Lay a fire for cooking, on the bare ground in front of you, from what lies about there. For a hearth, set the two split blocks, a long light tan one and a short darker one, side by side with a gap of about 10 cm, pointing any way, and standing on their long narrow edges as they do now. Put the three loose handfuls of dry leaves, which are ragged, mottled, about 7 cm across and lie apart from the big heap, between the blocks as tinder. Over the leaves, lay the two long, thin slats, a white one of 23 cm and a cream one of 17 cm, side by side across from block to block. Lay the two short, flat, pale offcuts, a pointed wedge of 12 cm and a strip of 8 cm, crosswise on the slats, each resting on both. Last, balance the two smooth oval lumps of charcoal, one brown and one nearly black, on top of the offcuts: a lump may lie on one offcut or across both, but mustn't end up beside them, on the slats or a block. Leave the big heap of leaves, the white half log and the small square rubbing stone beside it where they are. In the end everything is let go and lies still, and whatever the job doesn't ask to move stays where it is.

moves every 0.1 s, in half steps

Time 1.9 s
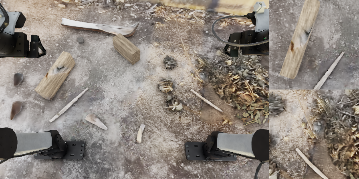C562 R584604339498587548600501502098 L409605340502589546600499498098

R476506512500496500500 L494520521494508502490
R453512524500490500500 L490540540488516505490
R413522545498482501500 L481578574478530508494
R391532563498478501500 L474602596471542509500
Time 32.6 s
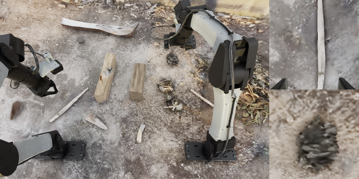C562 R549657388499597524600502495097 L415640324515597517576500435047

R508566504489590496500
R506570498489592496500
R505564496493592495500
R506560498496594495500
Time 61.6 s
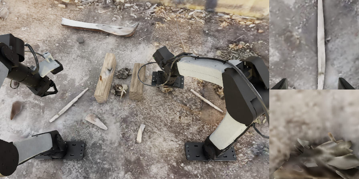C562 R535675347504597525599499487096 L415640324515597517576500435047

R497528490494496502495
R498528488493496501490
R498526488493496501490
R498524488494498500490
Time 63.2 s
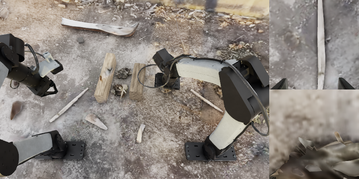C562 R535677345504598520599499490067 L415640324515597517576500435047

R479374502495450497500
R436342517498416501500
R407336514497392503500
R375364507496376501500
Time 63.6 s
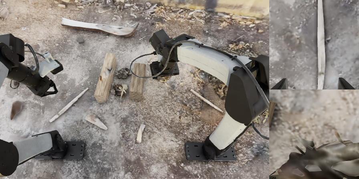C562 R525655351495598521596499526068 L415640324515597517576500435047

R353404496495366497500
R345454490495364494500
R342476490496362495500
R351486495503372500500
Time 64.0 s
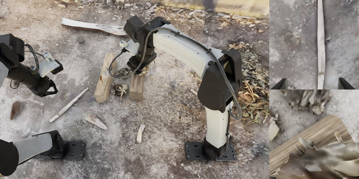C562 R499649354484598513560499580068 L415640324515597517576500435047

R360490498507382505500
R397496493507412505500
R423498492504438505500
R461494488501464504500
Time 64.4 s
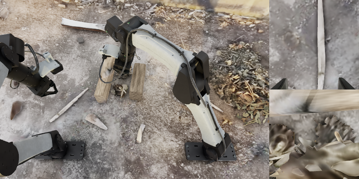C562 R482652355479597508521497598068 L415640324515597517576500435047

R478484490501480504500
R491480489501490504500
R491478492501494504500
R489478493500496506500
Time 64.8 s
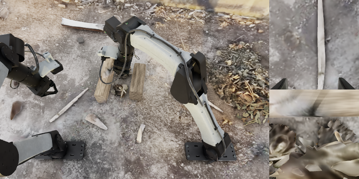C562 R482652355479598506516497599068 L415640324515597517576500435047

R489478493500496506500
R489482493501498504500
R492492494
R496498495
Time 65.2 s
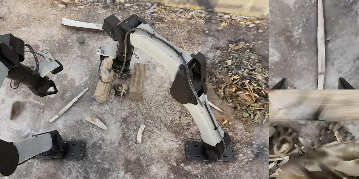C562 R480649354477597506515497599068 L415640324515597517576500435047

hold
hold
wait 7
R501522502497500497500
R503544503495500494500
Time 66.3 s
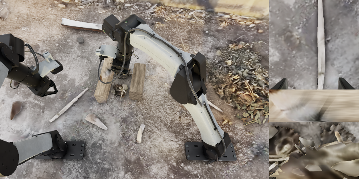C562 R480650354477597506515498599068 L415640324515597517576500435047

R501568502494500492500
R501586502494500492500
R500586500495500494500
R497574505
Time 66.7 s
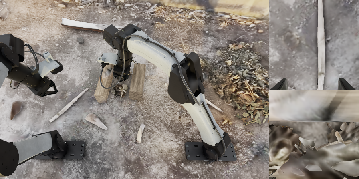C562 R481662353482598501515502599068 L415640324515597517576500435047

R494554508
R494540508
R494524508
R495512507
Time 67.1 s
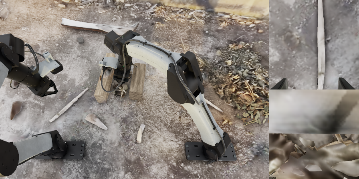C562 R480668353482598501515502599068 L415640324515597517576500435047

R498506504
R501506502
R502506499
R503504497
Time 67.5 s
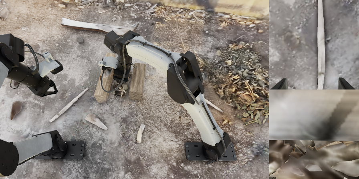C562 R480668354481598502515501599068 L415640324515597517576500435047

hold
hold
R501496502
R500494503
